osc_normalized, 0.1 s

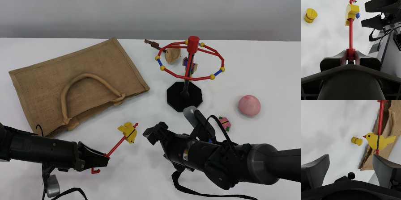R 249 0 114, 45 54 -71, 37 61 70, 78. L 206 141 107, 5 -83 -56, -56 -48 67, 18. Camera 4 1 698, 54 4 -84, 3 -100 -2

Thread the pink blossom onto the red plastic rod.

[0.008, -0.048, -0.016, -0.039, 0.031, -0.022, -0.37, 0.000, 0.000, 0.000, 0.000, 0.000, 0.000, 1.00]
